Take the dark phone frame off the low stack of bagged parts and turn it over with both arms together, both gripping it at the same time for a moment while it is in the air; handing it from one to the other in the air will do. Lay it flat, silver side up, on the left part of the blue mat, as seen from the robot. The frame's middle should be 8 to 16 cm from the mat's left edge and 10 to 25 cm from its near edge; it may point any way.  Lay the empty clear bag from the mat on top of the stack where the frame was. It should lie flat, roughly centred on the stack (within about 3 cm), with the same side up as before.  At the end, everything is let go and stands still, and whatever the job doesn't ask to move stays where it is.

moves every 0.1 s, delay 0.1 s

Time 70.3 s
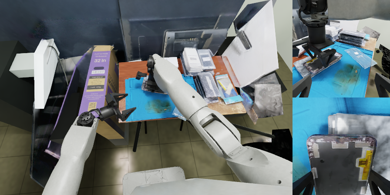C562 R511691364499600498519503598074e560631270 L482659325587509548548493413089e426641191 E493562

R501493507
R501493507
R501493508
R501493507
R500494505
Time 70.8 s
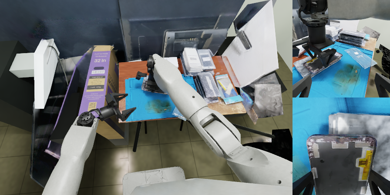C562 R511691365499600498519502598074e560631270 L482659325587509548548493413089e426641191 E493562

R500495505
R500496504
R500497502
hold
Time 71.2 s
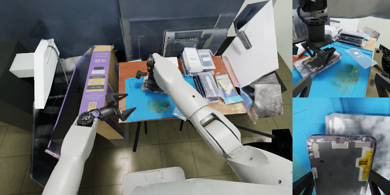C562 R511690366500600499519501598074e561630270 L482659325587509548548493413089e426641191 E493562

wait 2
R500496499
R500493499
R500485499500500505500
R500478498500499509500
R500472496500498516500 L502499502501502500500
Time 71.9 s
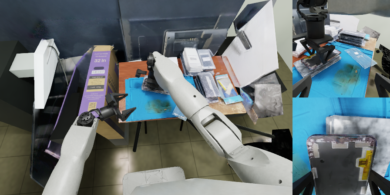C562 R510685366496600501518500598074e562631270 L482659325587509548548493413089e426641192 E493562

R503471495500497519500 L503499503501503499500
R503474489500497522500 L505498506502505499500
R501476486500496524500 L507498507502507499500
R500476483500496525500 L509497508502508498500
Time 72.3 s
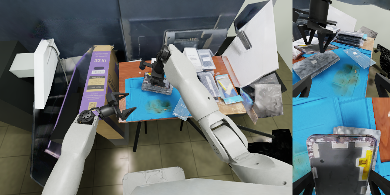C562 R510672366468595502514503599074e567634265 L484659326590508543544494410089e426641195 E493562

R500476483500496525500e516510480 L509496509502507498500
R499476481500496525500e518509480 L509496508502507498500
R503478480500496524500 L511497506502508498500
R505480480500497524500 L512497506502507498500
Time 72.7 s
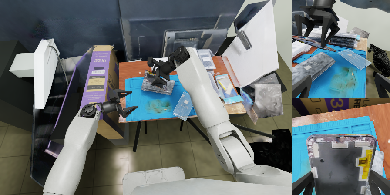C562 R509662359436577499506506600074e571638257 L487659328594506533533495406089e426642203 E493562

R501481475500497524500 L511497507503507498500
R496483471500496525500e510509472 L511496506503507498500
R494484468500495526500e513508473 L511497506502508498500
R502489470500496524500 L511496506502508498500
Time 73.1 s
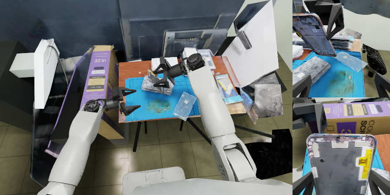C562 R508653351413549496499505600074e572642247 L491660330597503523523497403089e427642210 E493562

R507490472500497523500 L511496507502507498500
R502490470499496524500e505506473 L511495506502505498500
R495489467499495525500e507505475 L512497505502505499500
R500495474500496519500 L510498503501503499500
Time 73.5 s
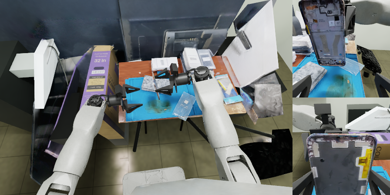C562 R509647340402517492492502600074e574645238 L494659331599501514514499401089e429641217 E493562

R506499482500498514500 L507498503
R503498489500499508500e513500492 L505498501
R498498493499499505500e520498496 L503498501
R501500496 L502498501
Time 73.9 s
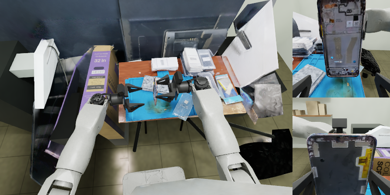C562 R509647333401499489489501599074e576647231 L497659332599501512512499401089e430641219 E493562

R507498503 L502498500
R503498502 L502498500
R500497501 L502498500
R500497500
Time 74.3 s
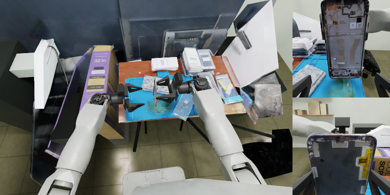C562 R510648332401500488488501599074e580646232 L497659332599500512512499401089e431641219 E493562

R500497500
R500498501
hold
R500498500
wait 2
L504499500
L509499501
L519499501
L524498501
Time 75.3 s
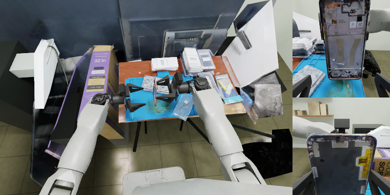C562 R510647332401499488488501599074e580646232 L499659332599501512512499401089e432642219 E493562

L520497501
L516496501
L513497502
L511497503
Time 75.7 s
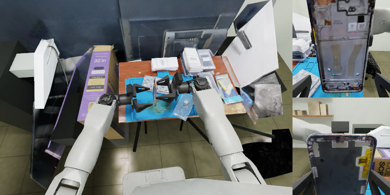C562 R510647332401499488488501599074e580646232 L507660332599500512512499401089e435643219 E493562

L510497502
L506497501
L505498501
L506498502
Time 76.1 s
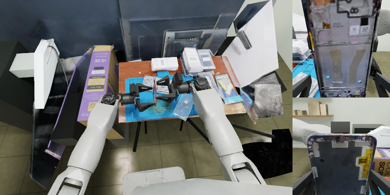C562 R510647332401499488488501599074e580646232 L510659332599500512512499401089e437643220 E493562

L508498502
L508497501
L504497501500501500495
L502498501500501500495
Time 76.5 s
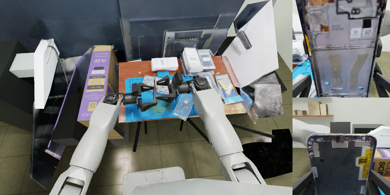C562 R510647332401499488488501599074e580646232 L513659333599500512512499401089e438643221 E493562

L500498502500500500492
L500498501500500500492
L500499500500500500492
L500499500500500500492
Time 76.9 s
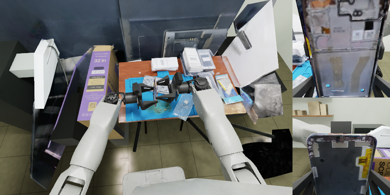C562 R510647333401499488488501599074e580646232 L513659333599500512512500401077e439643221 E493562

L500499500500500500492
L500499500500500500492
L500499500500500500495
L499499500500500500495
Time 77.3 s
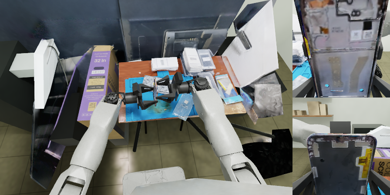C562 R510647333401499489489501599074e580646232 L513659333599500511511500401074e439643221 E493562

L500499500500500500506
hold
R500499500500500500516
R500499500500500500516
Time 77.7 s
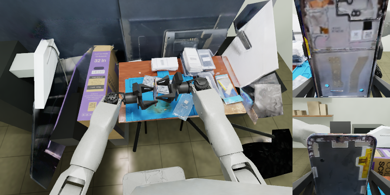C562 R510647333401499489489501599076e580646232 L513659333599500511511499401074e439643221 E493562

R500499500500500499512
hold
hold
L500498500
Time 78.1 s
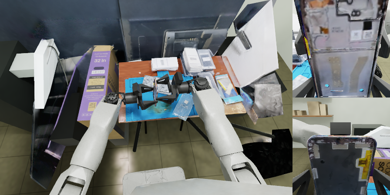C562 R510647333401499489489501599089e580646232 L513659333599500511511499401074e439643221 E493562

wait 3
R501498500
R502498501
R509499501 L497499500
R515499502e527495503 L494499499
R525501503502500499500e538493505 L487500498
R534505504503499496500 L480500498500500501500
R536507505506497491500 L475504500500501507500
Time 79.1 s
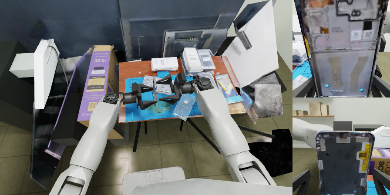C562 R515648332401500488488500599089e588645233 L512659333599500511511499401074e438643221 E493562

R533507504510494487500e544485516 L473509500500501512500
R530509504514492483500e552479521 L476513502501503520500
R533511503516490479500e555475523 L479512505502504525500
R538513506519490476500e553473523 L482512509502505527500
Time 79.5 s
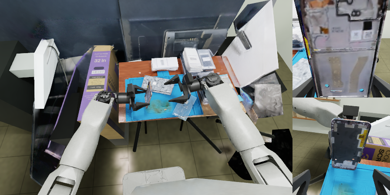C562 R526652332404518480479491597089e602640237 L503665332598520508508501400074e430640222 E493562

R537513506519489476500e549471521 L482512512503504527500
R534513505518489477500 L484515513503504529500
R530514504517490478500 L487516512502505528500
R526515503517490479500 L488515513502505528500
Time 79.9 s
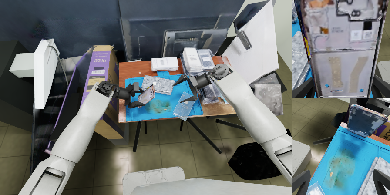C562 R540659334419554476460478589089e619631244 L498673335583556502500505400074e422635230 E493562

R524517501516490479500e532475511 L488514515502504528500
R524517501516490479500e531474510 L489515514502504528500
R529519502517489478500 L491515514502504527500
R529515507518490479500 L492515514502505527500
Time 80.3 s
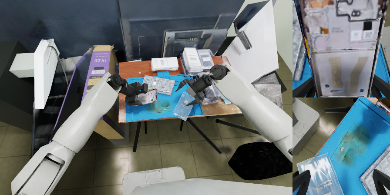C562 R548669333442579480440476576089e628625247 L494682339555584499491505401074e420630241 E493562

R522517504516490480500 L492515516502504528500
R517522500515490480500 L496513516502504527500
R514523500515490480500 L499511516502504525500
R513523500513491483500e506494499 L499508514502504519500
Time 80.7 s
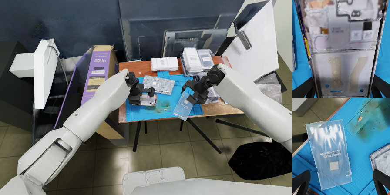C562 R557676336471596496424480561089e633621248 L490691342518598498483502402074e423625252 E493562

R511524500510493486500e504496498 L499505512501503515500
R509519501507496492500 L499502507500501508500
R506514502504498496500 L498498505501500504500
R503507501 L498497502
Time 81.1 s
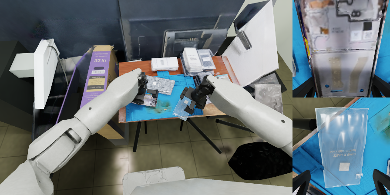C562 R561686335488599506415486552089e634620246 L490694345500600499479499402074e428623259 E493562

R502504500 L498498501
L499498501
L498498501
L498498501
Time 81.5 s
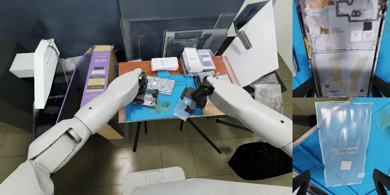C562 R562687335489599507415487552089e634621246 L491694346500600500479500402074e428623259 E493562

L499498501
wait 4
R499501499 L502501500
R498503498 L505503500
R498503498 L506503500
R497503498 L506504500
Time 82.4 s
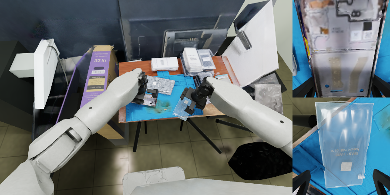C562 R562688335489599507415487551089e634621246 L490694346499600499480499402074e428623259 E493562

R496504498 L506505500
R497503499 L505505499
R497503499 L504506499
R497504498 L503507499
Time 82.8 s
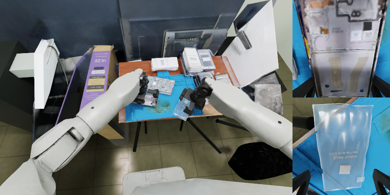C562 R560689335489599507415487551089e633621246 L491695347499600500480500402074e430623259 E493562

R498503498 L503506498
R497504497 L503505497
R497505497 L503505498
R496506497 L503505499
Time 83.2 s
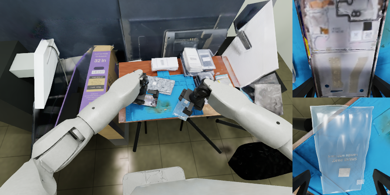C562 R560691335489599507415486551089e633622246 L491697347499600500480500402074e430624259 E493562

R496506496 L504505498
R497504498 L504505497
R498502498 L504505497
L503506497
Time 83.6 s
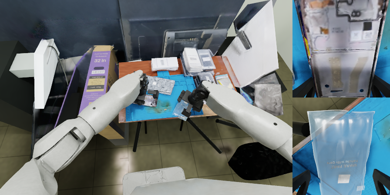C562 R559693334489599507415487551089e632623246 L491698347499600500480500402074e431624259 E493562

L503506498
L503505498
L503505498
L504505498
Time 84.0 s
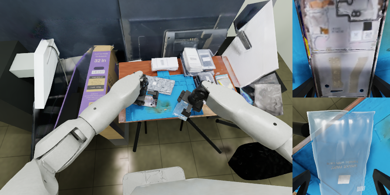C562 R559693334489599507415487551089e632623246 L491700347499600500480500402074e431624259 E493562

R500500500 L500500500
R500500500
hold
hold
L502500499
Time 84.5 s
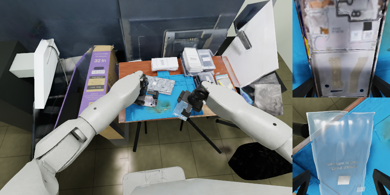C562 R558693334489599507415487551089e632623245 L491700347499600500480500402074e432624259 E493562

R500502498
R500504497
R500504496499499500500
R500503497
R501502500
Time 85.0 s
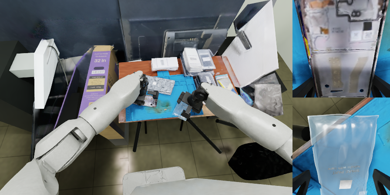C562 R558695333489599507415487551089e631623245 L491700347499600500479500402074e432624259 E493562

R500502501
R500502500
R500502500
R500502500
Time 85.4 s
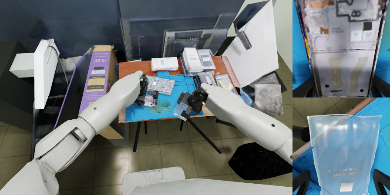C562 R558696333489599507415487551089e631623245 L491700347499600500479500402074e432624259 E493562

R500503500
R500503500
R499503499
R500503500
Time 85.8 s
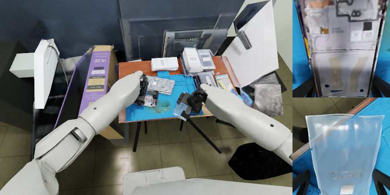C562 R559698333489599507415487551089e631624245 L491700347499600500479500402074e432624259 E493562

R500500500
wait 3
R499500501 L500500500500499501516
R498500501 L500500500500499501516
R495500503 L500500498499500500511
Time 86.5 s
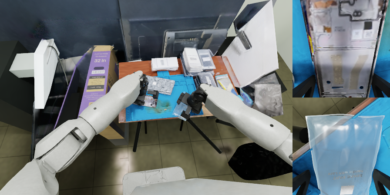C562 R559698333489599506415487551089e630624245 L491700348500600502480501402083e432624259 E493562

R492500504 L499501495
R491501505500500499500 L499501495
R489502505499500499500 L500500495
R489503504498500497500 L500500495
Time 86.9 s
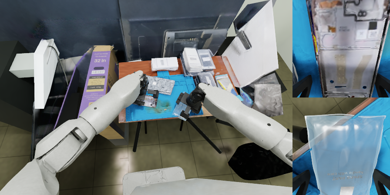C562 R558698333492600504414491551089e629625246 L491700349499600502480502402088e432624259 E493562

R490503504497500496500 L500500495
R491503504498500496500 L501497495
R491502504498500497500 L501493495
R494501502499500498495 L500482499
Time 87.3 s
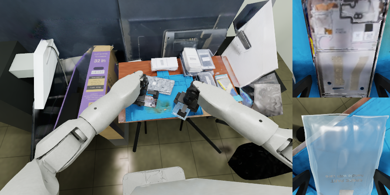C562 R556699334499600501414499551090e624626250 L491700347499600500480500402088e432624259 E493562

R497501500499500499495 L498472502
R499501498499500500492 L492460504
R501501498499500500492 L487452504
R501501498499500500492 L475450503503499500500
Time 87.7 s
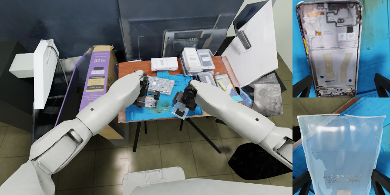C562 R555699335500600501414499551082e622627251 L492693343500600497479497402089e427623258 E493562

R501501498499500499492 L467452500503499501500
R501499498499500499495 L460461493e453475494
R501498498500500500495 L456466490e451473490
R501490499500500500506 L459471493
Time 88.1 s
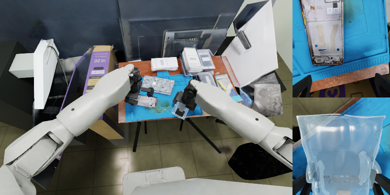C562 R555699335500600500414500551080e622626252 L482679338500600497479497402089e414618256 E493562

R501482499 L463475498503499501500
R498470503500501500500 L479484500
R496462508501503500500 L493489502e487486503
R489459517502511501500e499491517 L500493503e492486507
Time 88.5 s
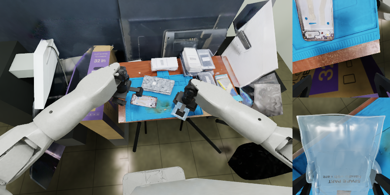C562 R554694332501600497414502552080e623626252 L470674336499600498480498402089e403612252 E493562

R483459523502518501500e492492522 L499491507
R479461532502524500500 L495485514504499500500
R473467533502526501500 L496488511503499500500
R464475532502527502500 L498491508
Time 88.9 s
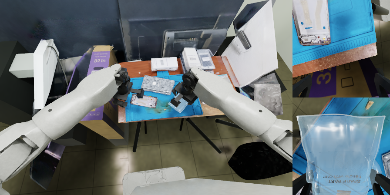C562 R550681340502600498432503573080e619624259 L471674335499600497479497402089e402610253 E493562

R465479532501527501500e468496530 L499493505e494488507
R465484534501528501500e469491533 L500494504e493487507
R467482539502528501500 L498494503
R470485541503528501500 L498496503
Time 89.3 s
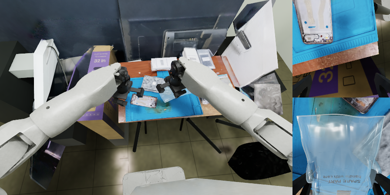C562 R537677350501600497465503594080e606625269 L470672336499600499479499402089e401608255 E493562

R466491536502527501500 L501501498
R464499533501527501500e457492525 L501502497
R464503532500527501500e455491523 Le495491504
R470511530501523500500 L499498501e495489505
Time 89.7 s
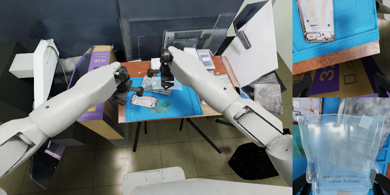C562 R526677363500600498505502600080e590624277 L471672336499600499479499402089e400607255 E493562

R474515530502520501500 L498496504
R480517518501511501500 L499496504
R486516510500504501500 L501501498
R493506505 L502502497
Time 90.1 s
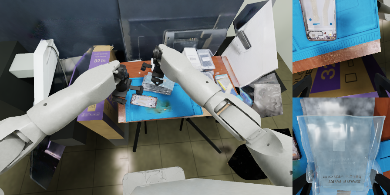C562 R518684373500600500527500596080e575622282 L470671337499600499480499402089e399605256 E493562

R499500504
R501495504e494502497 Le497492503
R502495504e494502497 L500498501e497493503
R500497502 L498497501
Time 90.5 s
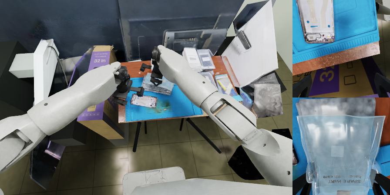C562 R518685374500600500528500596080e572623281 L471672336500600499479499402089e399605257 E493562

R496499498 L498498501
R499497501 L500501498
R501496503 L501501498
R501498502
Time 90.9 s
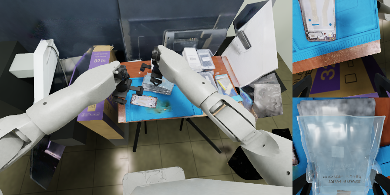C562 R517685374500600500527500596080e571623281 L470672337499600499480499402089e399604257 E493562

R501498501
hold
hold
hold
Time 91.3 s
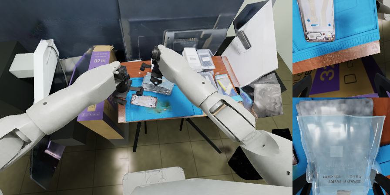C562 R517685374500600500527500596080e571623281 L470672337499600499479499402089e399604257 E493562

R500501500
R499504499
R497508498
R496513496500499500500
R496514496e487505492
R497514497e485505491
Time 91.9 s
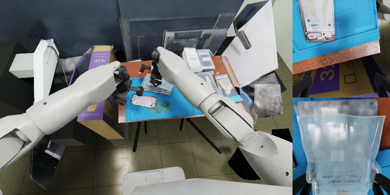C562 R517688374500600500527500596080e569624280 L470672337499600499479499402089e399604257 E493562

R496511497
R496508497
R498503499500499500514
R500500500501499500510
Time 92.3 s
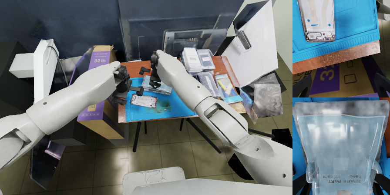C562 R516692373499600499526501596081e566625278 L470672337499600499479499402089e399604257 E493562

R501499501501500500508
hold
hold
hold
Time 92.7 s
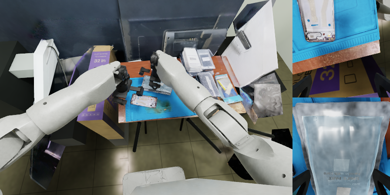C562 R516692373499600500526500597089e566626278 L470672337499600499479499402089e399604257 E493562

hold
hold
hold
hold
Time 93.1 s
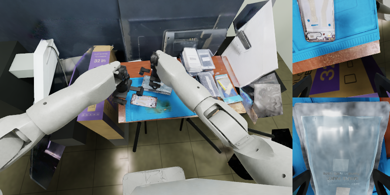C562 R516692373499600500526500597089e566626278 L470672337499600499479499402089e399604257 E493562

hold
R500498500
R499494500e494500497
R500490500e494501497
R499481499
R496473497
